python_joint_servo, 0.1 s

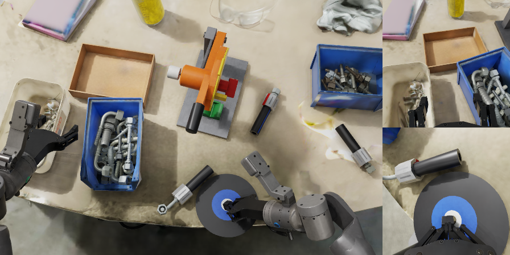R joints -1 45 -34 -110 54 48 8, 310 -78 13, 23 63 -74, 58 -70 -42, 0. L joints 8 25 -18 -117 -10 56 -33, 466 308 153, 77 -26 -58, -30 -95 3, 72. Camera 118 9 1100, 34 0 -94, 0 -100 0
right.servo_j([-0.019, 0.785, -0.588, -1.922, 0.946, 0.846, 0.139])
right.gripper.move(0.000)
left.servo_j([0.144, 0.428, -0.308, -2.036, -0.181, 0.984, -0.575])
left.gripper.move(0.072)

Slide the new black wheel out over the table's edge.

right.servo_j([-0.040, 0.773, -0.594, -1.945, 0.950, 0.861, 0.108])
